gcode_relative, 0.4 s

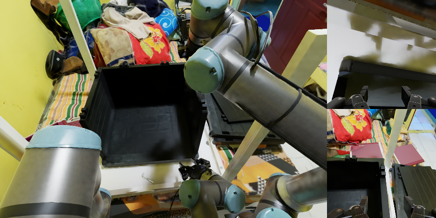R 565 -146 496, 54 -17 -82, -12 -98 12, 63. L 299 -91 100, 69 25 -68, -30 95 5, 60. Camera 10 60 871, 63 -9 -77, -14 -99 0

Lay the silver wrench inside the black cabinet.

T1 G91 G1 X10.5 Y-13.3 Z-59.7 A2.6 B-5.6 C1.9 S59.6
T2 G91 G1 X-0.3 Y0.1 Z0.3 A0.2 B-0.2 C0.1 S59.9
